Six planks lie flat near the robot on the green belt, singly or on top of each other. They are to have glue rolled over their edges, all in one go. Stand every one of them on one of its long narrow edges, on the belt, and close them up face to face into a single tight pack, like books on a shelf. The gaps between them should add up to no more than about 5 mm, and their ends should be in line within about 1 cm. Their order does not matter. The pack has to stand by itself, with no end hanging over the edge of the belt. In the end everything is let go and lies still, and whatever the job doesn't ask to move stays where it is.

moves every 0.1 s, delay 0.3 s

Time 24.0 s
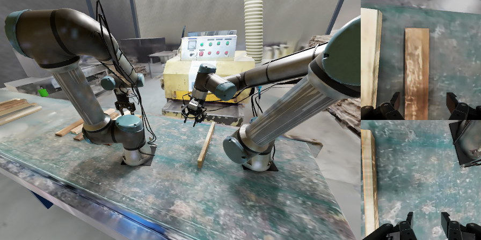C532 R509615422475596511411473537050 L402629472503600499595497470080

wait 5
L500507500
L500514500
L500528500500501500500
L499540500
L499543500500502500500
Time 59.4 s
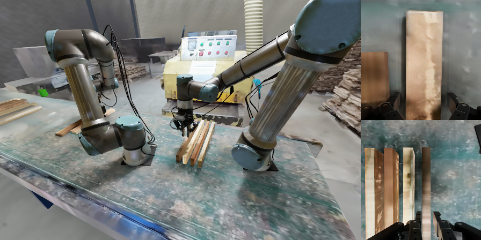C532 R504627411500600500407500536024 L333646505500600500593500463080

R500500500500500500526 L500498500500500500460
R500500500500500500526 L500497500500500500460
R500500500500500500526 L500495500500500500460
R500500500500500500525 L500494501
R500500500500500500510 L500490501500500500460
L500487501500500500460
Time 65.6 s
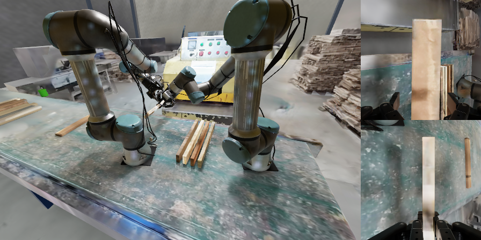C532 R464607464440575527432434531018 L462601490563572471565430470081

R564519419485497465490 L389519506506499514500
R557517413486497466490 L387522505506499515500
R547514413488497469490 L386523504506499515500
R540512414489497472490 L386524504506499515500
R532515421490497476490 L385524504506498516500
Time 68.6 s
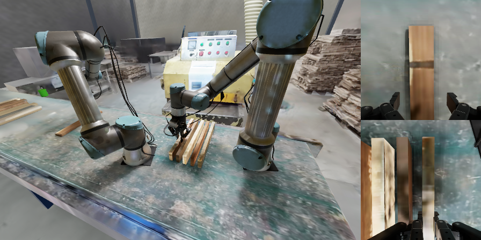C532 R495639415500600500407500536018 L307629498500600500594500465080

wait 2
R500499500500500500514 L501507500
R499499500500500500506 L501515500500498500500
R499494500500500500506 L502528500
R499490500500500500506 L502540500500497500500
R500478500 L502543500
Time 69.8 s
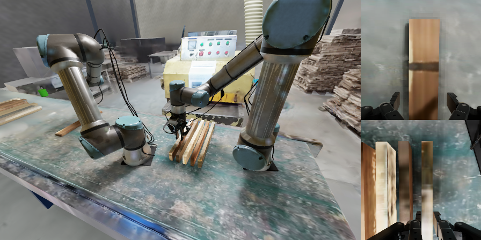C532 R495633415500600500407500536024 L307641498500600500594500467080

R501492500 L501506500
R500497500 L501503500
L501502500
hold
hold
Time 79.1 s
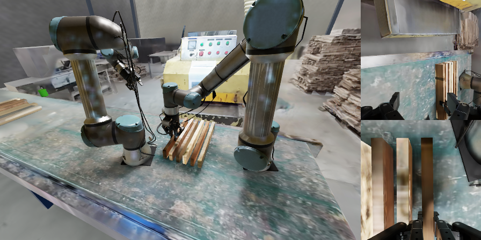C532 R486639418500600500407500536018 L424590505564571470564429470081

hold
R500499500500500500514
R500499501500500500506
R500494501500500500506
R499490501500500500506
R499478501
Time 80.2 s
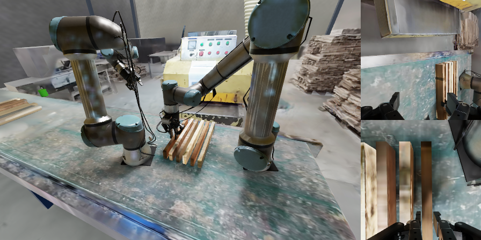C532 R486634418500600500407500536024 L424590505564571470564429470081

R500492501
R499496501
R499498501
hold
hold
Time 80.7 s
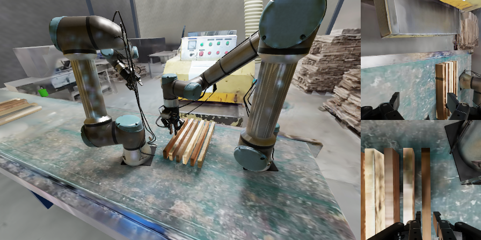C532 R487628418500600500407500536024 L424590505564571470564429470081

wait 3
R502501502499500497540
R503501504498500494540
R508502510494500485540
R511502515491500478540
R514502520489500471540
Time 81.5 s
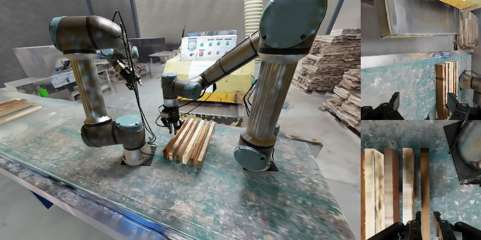C532 R486627418501600500407501536025 L425590505564571470564429470081

R516502523487500466531
R517502523487500466523
R516501522487500466523
R515507519488500470508
R513513517490500474500
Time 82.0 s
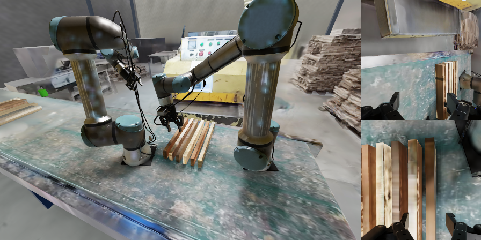C532 R489628422523597491410525535072 L425590505564571470564429470081

R511523511493500482500
R509532507495500488500
R507534503497500494500
R505534501499500497500
R504528500
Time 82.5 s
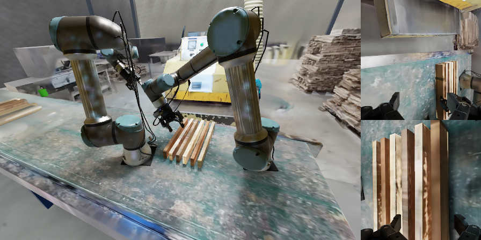C532 R494631428551584480422555530087 L425590505564571470564429470081

R503522499
R504514499
R505509498
R511505496
R515503494
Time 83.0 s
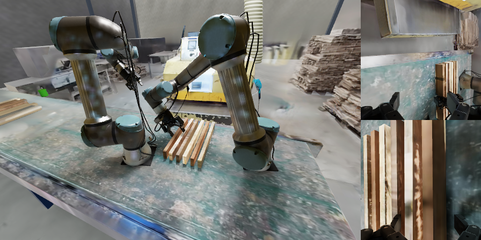C532 R495640429553582480423557529087 L425590505564571470564429470081

R520502492
R524500491
R526500490
R528500490
R529500489
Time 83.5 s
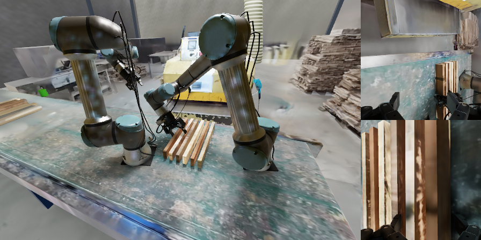C532 R498641427553582480424557530087 L425590505564571470564429470081

R529500489
R529500489
R529501489
R529501488
R529501488
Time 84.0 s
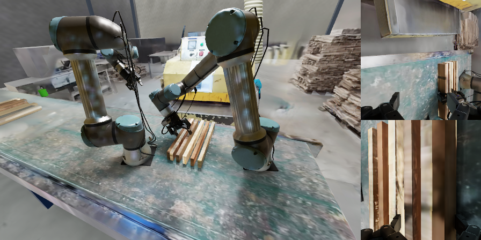C532 R506641424553582480423557530088 L425590505564571470564429470081

R529500488
R500500500
R500500500
R495500502
R495500502
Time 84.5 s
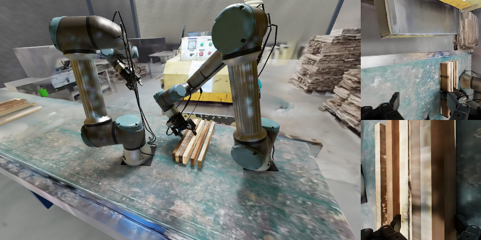C532 R513641422553582480423557530088 L425590505564571470564429470081

R497500500
hold
hold
hold
hold
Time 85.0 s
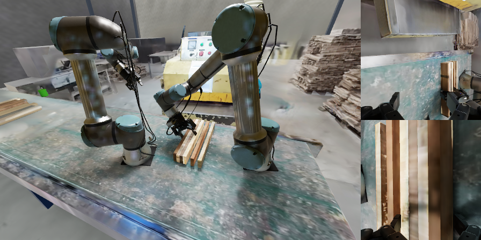C532 R512641422553582480423557530087 L425590505564571470564429470081

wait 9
R503500500
R505500499
R510500497
R513500495
R512500496
R513500495
R513500495
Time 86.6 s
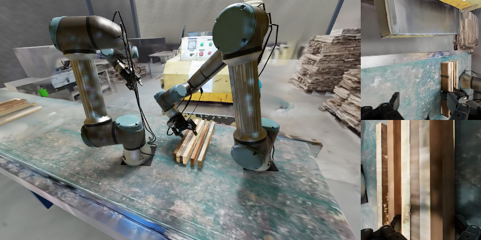C532 R513641422553582480423557530088 L425590505564571470564429470081

R513500495
R513500495
R513500495
R512500496
R511500496
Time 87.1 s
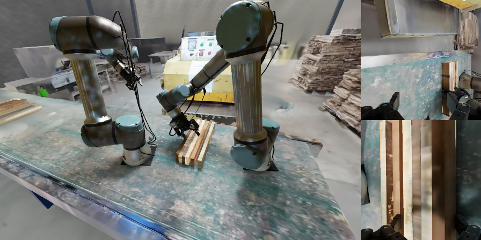C532 R517641420553582480423557530088 L425590505564571470564429470081

R510500497
R510500497
R509500497
R508500497
R508501497
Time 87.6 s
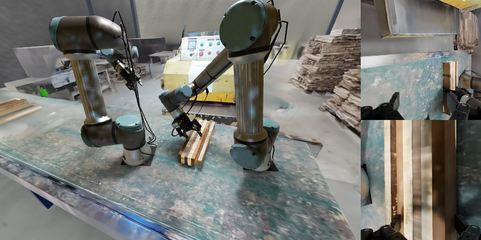C532 R520641419553582480423557530088 L425590505564571470564429470081

R507501497
R506501497
R506500498
R506500498
R505500498
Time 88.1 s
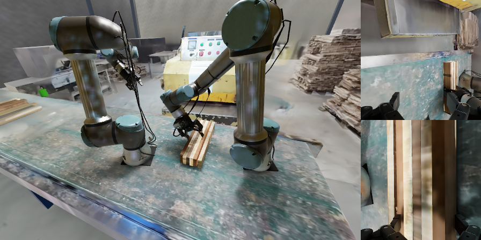C532 R521641418553582480423557530088 L425590505564571470564429470081

R505500498
R505500498
R505500498
R506500498
R506500498
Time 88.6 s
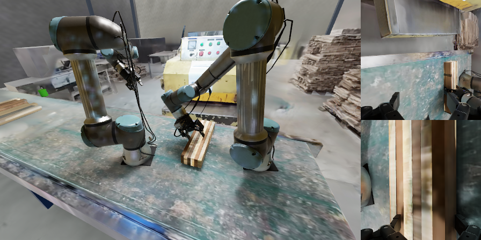C532 R523641418553582480423557530088 L425590505564571470564429470081

R506500498
R505501498
R504501498
R503501498
R503500499
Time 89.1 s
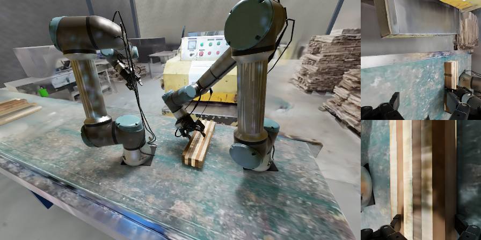C532 R524641417553582480423557530088 L425590505564571470564429470081

R503500499
R503500499
R502500499
R502500499
R502500499
R502500499
R502500499
R502500499
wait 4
R499495500
R497490501
R492474504500500501500
R487459508501500503500
R492442513504500511500
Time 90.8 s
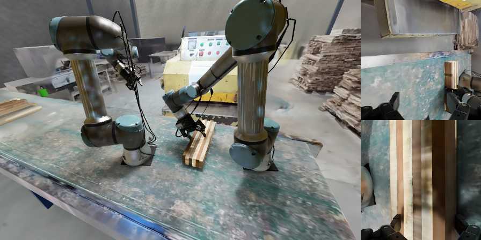C532 R525640417553582480423557530088 L425590505564571470564429470081

R498428517507500518500
R508421521510500525500
R516418523511500530500
R521423522512500530500
R523427520512500530500
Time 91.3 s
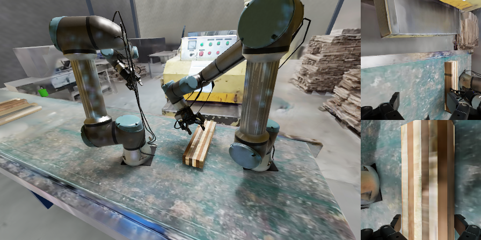C532 R522625421545588483418548532087 L425590505564571470564429470081

R522436518511500527500
R520443516510500524500
R516453513508500520500
R514461511507500517500
R510471508505500512500
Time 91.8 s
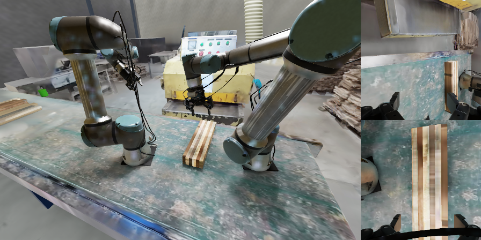C532 R528603427516599494408517536087 L425590505564571470564429470081

R507479506503500509500
R505487503502500505500
R503492502501500503500
R501495501
R500497501
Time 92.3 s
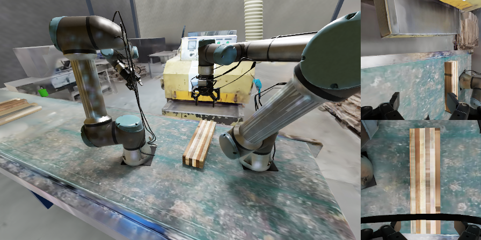C532 R532593430501600500407501536087 L425590505564571470564429470081

hold
hold
hold
hold
hold
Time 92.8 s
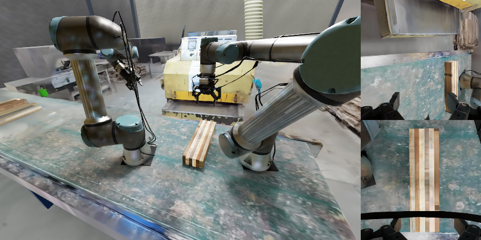C532 R532592430500600500407500536087 L425590505564571470564429470081

hold
hold
hold
hold
hold
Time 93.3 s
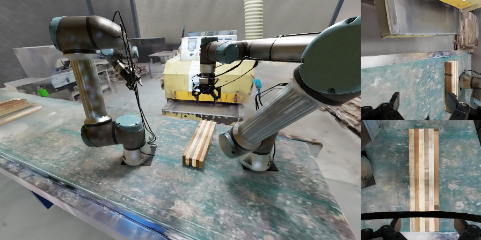C532 R532592430500600500407500536087 L425590505564571470564429470081

hold
hold
hold
hold
hold
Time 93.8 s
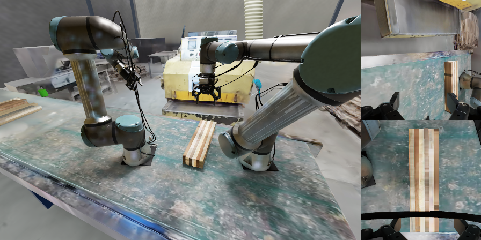C532 R532592430500600500407500536087 L425590505564571470564429470081

done
